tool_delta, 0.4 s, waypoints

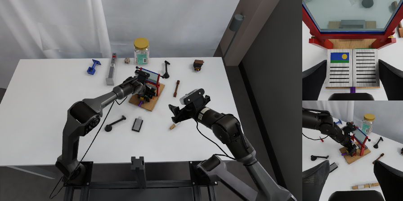R 117 616 349, -47 55 69, 83 1 56, 77. L -28 857 561, 21 87 45, 91 -1 -41, 88. Camera 951, 1 87 50, 100 -1 0

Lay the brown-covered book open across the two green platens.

R507509519496496494461 L500500500500500500512
